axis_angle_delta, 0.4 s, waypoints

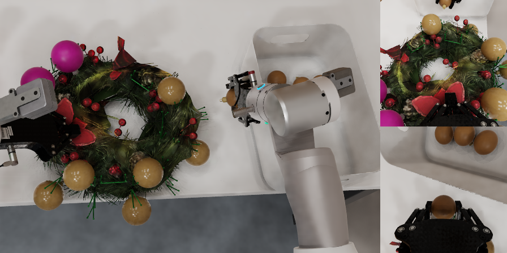R 644 -243 92, 45 5 -89, -85 -28 -45, 38. L 584 33 91, 23 -79 -57, -97 -25 -3, 1. Camera 294 -4 855, 36 -18 -92, -7 -98 17

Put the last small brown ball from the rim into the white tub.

right position: 3.0 -5.7 8.0; rotation: 0.06 -0.76 -0.64 8.3; gripper: 0.0
left position: -0.8 1.2 -2.3; rotation: 0.70 0.66 0.27 3.1; gripper: 0.3
